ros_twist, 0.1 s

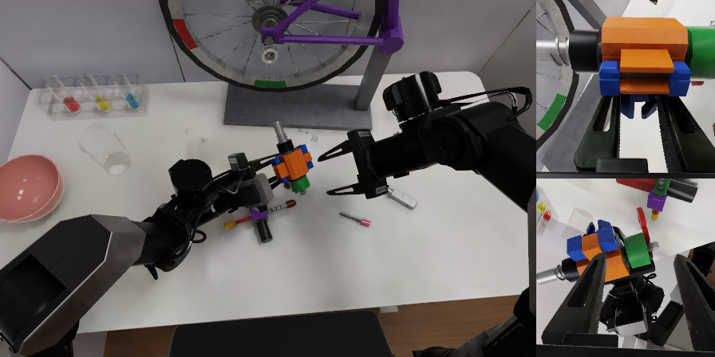R 325 -126 179, 12 69 -71, -92 -19 -34, 52. L 362 -46 151, 48 -87 -14, -75 -32 -57, 30. Camera 87 -3 696, 42 -3 -91, -7 -100 0

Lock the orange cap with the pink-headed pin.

right_twist: {linear: {x: -0.042, y: -0.123, z: -0.124}, angular: {x: -0.91, y: 0.60, z: -0.97}}
right_gripper: {position: 0.051}
left_twist: {linear: {x: 0.000, y: 0.000, z: 0.000}, angular: {x: 0.00, y: 0.00, z: 0.00}}
left_gripper: {position: 0.000}
